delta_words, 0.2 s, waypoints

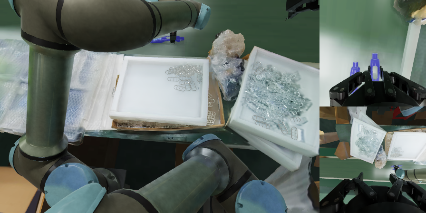R 300 320 353, 7 88 48, -99 2 10, 88. L 21 749 710, 0 100 0, 3 0 -100, 31. Camera 761, -5 90 42, 100 5 0

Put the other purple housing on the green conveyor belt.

L left 1 down 7 tipaway 0 close 31
